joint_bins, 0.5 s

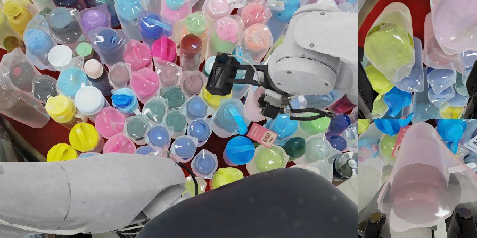R joints 71 -52 -56 -120 36 -2 67, 319 -203 353, 0 0 -100, 81 -59 0, 55. L joints 136 86 -136 -126 136 -22 31, 220 51 200, 0 0 -100, 90 44 0, 99. Camera 194 21 1049, 20 -7 -98, -31 -95 0

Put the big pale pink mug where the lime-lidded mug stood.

128 128 128 128 128 128 128 30 117 116 145 126 136 143 128 224
